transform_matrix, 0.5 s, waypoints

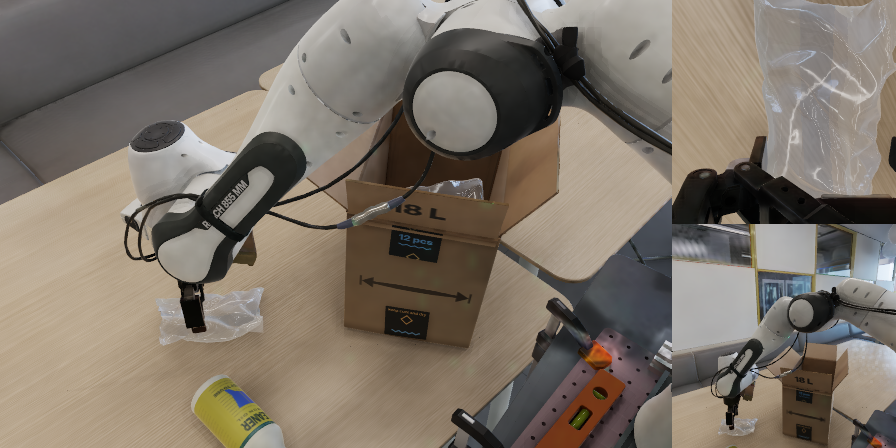R 666 205 48, -1 0 -100, -79 61 0, 84. Camera 78 534 877, 47 -53 -71, -75 -67 0
matrix: -0.608 -0.794 -0.006 0.666 -0.794 0.608 -0.003 0.205 0.006 0.003 -1.000 0.048; gripper: 0.084

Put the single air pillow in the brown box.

matrix: -0.608 -0.794 -0.005 0.671 -0.794 0.608 -0.002 0.207 0.005 0.003 -1.000 0.024; gripper: 0.045
